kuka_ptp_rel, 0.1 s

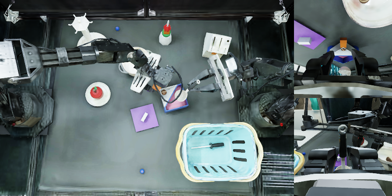R joints -48 -13 68 -71 -70 36, 59 -152 179, -27 96 -12, 96 27 -5, 14. L joints 19 23 3 -31 46 66, 95 -34 84, -25 -43 -87, 87 -49 0, 40. Camera -120 0 850, 21 0 -98, 0 -100 0

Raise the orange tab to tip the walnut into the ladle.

R: PTP_REL {A1 0.03, A2 0.47, A3 0.11, A4 0.21, A5 -0.14, A6 -0.56}
R: GRIP(0.0)
L: PTP_REL {A1 -0.04, A2 0.20, A3 0.30, A4 -0.22, A5 -0.44, A6 0.36}
L: GRIP(40.5)
